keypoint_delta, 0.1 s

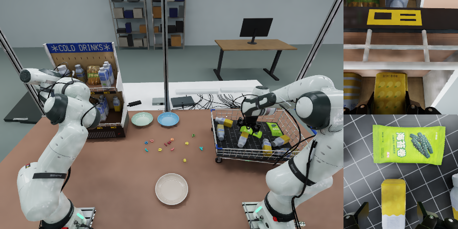R 517 815 847, 1 100 0, 84 0 -54, 80. L -767 531 1101, -5 50 87, -100 0 -5, 46. Camera 996, 0 61 79, 100 0 0

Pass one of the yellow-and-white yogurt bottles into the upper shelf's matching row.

R500546499504500499496501504 L499521499540500502460500498
